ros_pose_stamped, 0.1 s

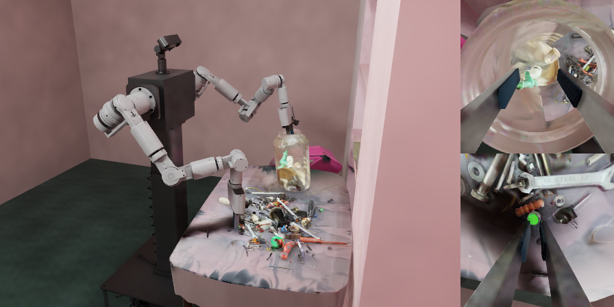R 438 -208 23, 0 0 -100, 53 -85 0, 13. L 556 330 257, 25 -6 -97, -1 -100 6, 57. Camera 950 -1676 919, -32 88 -34, 94 34 0
right_pose: {position: {x: 0.4375, y: -0.2079, z: 0.0233}, orientation: {x: -0.961, y: -0.275, z: 0.001, w: 0.001}}
right_gripper: {position: 0.0129}
left_pose: {position: {x: 0.5561, y: 0.3297, z: 0.2568}, orientation: {x: 0.992, y: -0.004, z: 0.124, w: 0.030}}
left_gripper: {position: 0.0565}

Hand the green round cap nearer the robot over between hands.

right_pose: {position: {x: 0.4388, y: -0.2089, z: 0.0285}, orientation: {x: -0.961, y: -0.275, z: 0.001, w: 0.001}}
right_gripper: {position: 0.0103}
left_pose: {position: {x: 0.5540, y: 0.3297, z: 0.2705}, orientation: {x: 0.992, y: -0.005, z: 0.123, w: 0.035}}
left_gripper: {position: 0.0560}
